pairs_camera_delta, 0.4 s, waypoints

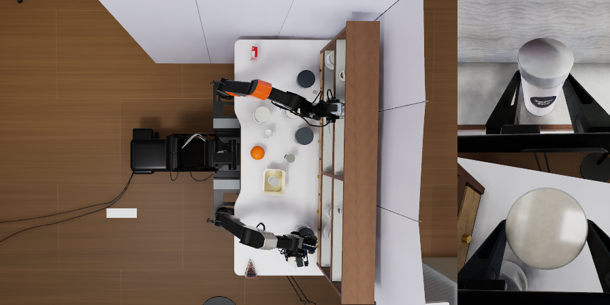R 323 513 1908, 13 68 72, -98 18 1, 76. L 498 -175 1665, 96 0 27, 0 100 2, 42. Camera 2001, 1 3 -100

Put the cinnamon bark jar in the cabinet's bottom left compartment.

R: position x=-2 y=-5 z=-12 rotation rx=-0.1 ry=-0.3 rz=+0.4 grip=+17 | L: position x=-8 y=-1 z=-2 rotation rx=+0.3 ry=-0.1 rz=+0.1 grip=+13
